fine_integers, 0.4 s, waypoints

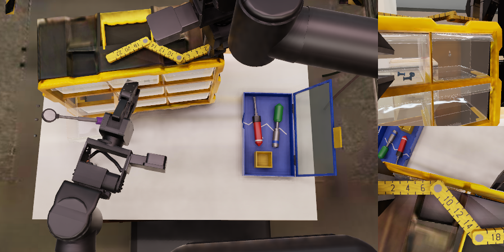R 454 -3 332, -1 4 -100, 93 37 0, 18. L 383 176 253, 95 -28 -14, -14 4 -99, 28. Camera 164 49 975, 18 0 -98, -1 -100 0
45405,-297,33182,-17446,-25679,-428,1785,38270,17580,25280,-11463,15407,-13309,2800

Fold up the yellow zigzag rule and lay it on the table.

45381,-311,33786,-17456,-25658,-407,0,35203,17194,25380,-11680,15513,-13436,4030
